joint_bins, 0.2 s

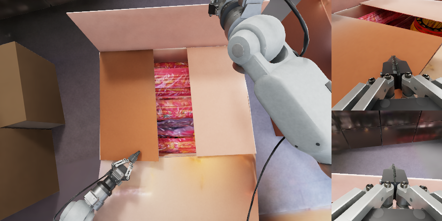R joints 45 68 -78 55 125 -27 30, 872 -130 1039, 83 5 -56, 6 -100 -1, 0. L joints 110 -32 -44 -132 -42 11 14, 365 159 793, 67 -60 -44, -67 -75 0, 0. Camera 444 8 1506, 14 5 -99, 0 -100 -5

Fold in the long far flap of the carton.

130 129 123 128 131 130 127 0 124 130 137 130 129 126 123 0
